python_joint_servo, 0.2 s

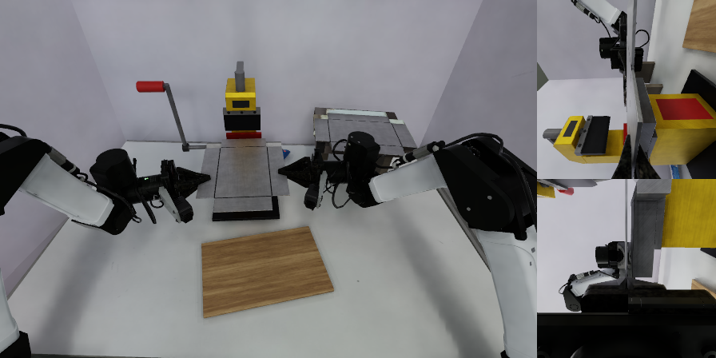R joints 26 131 79 53 -66 -91, 414 -29 172, -3 100 1, 1 1 -100, 2. L joints -14 114 45 71 59 89, 384 154 172, 30 -96 0, 1 1 -100, 2. Camera -85 3 589, 75 0 -66, 1 -100 1
right.servo_j([0.447, 2.291, 1.380, 0.920, -1.150, -1.582])
right.gripper.move(0.002)
left.servo_j([-0.244, 1.981, 0.783, 1.231, 1.023, 1.555])
left.gripper.move(0.002)

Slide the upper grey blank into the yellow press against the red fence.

right.servo_j([0.446, 2.328, 1.444, 0.870, -1.152, -1.578])
right.gripper.move(0.000)
left.servo_j([-0.228, 2.008, 0.817, 1.200, 1.039, 1.548])
left.gripper.move(0.000)
